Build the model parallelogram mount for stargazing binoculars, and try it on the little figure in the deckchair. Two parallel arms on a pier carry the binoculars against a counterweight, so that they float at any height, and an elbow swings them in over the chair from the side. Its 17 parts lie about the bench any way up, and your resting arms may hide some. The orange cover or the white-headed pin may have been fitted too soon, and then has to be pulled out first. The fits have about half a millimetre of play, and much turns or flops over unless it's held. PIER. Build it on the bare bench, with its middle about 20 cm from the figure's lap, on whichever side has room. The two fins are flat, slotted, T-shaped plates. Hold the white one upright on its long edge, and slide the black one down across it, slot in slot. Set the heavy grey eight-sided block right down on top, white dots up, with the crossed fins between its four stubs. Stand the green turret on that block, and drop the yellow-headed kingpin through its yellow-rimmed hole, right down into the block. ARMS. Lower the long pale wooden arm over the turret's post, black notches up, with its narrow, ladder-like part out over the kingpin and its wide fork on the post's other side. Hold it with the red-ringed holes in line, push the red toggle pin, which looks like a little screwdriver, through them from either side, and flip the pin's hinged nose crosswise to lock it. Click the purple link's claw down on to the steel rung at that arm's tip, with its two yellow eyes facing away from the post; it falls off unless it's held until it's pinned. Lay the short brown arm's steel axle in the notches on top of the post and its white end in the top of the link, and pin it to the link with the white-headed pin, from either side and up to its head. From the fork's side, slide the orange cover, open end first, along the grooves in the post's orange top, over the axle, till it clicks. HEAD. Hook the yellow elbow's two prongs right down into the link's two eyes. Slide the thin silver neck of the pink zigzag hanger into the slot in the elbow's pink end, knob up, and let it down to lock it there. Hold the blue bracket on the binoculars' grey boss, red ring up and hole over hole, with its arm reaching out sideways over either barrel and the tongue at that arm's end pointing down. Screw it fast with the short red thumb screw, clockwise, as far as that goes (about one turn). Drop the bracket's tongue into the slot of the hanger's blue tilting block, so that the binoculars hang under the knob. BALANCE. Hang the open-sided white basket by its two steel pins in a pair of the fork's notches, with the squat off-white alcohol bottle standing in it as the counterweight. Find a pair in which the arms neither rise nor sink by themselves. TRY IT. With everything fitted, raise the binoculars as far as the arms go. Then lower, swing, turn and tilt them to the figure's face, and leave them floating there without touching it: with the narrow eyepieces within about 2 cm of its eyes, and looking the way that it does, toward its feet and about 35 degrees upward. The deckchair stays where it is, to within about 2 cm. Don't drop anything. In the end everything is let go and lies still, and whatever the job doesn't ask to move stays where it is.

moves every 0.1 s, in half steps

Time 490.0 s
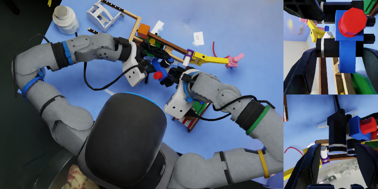C577 R523704310476589539415462535044e568658262 L514708320586549490450580467056e433682309

R498516511
R499512509
R500506506
hold
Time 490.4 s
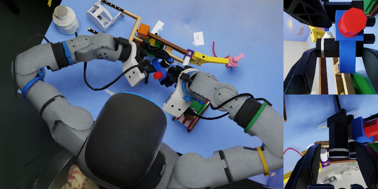C577 R522707311477589540415462535044e568659264 L514708320586549490450580467056e433682309

hold
hold
hold
R500498500500500500460
R500498500500500500460
